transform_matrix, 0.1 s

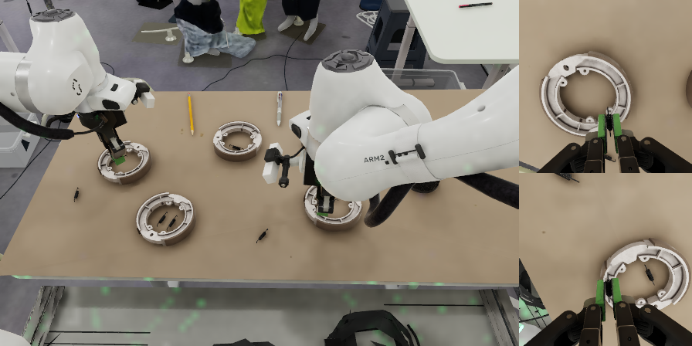R 338 -115 65, 0 -1 -100, 99 -13 0, 6. L 484 343 64, 0 -1 -100, -79 -62 0, 6. Camera -124 -6 705, 66 2 -75, 1 -100 -2
right matrix: 0.134 0.991 -0.004 0.338 0.991 -0.134 -0.007 -0.115 -0.007 -0.003 -1.000 0.065; gripper: 0.006
left matrix: 0.617 -0.787 0.004 0.484 -0.787 -0.617 -0.006 0.343 0.007 0.001 -1.000 0.064; gripper: 0.006

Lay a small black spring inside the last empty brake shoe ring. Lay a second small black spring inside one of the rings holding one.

right matrix: -0.147 0.989 -0.001 0.361 0.989 0.147 -0.007 -0.137 -0.007 -0.003 -1.000 0.062; gripper: 0.000
left matrix: 0.723 -0.691 -0.004 0.501 -0.691 -0.723 -0.006 0.342 0.001 0.007 -1.000 0.053; gripper: 0.000
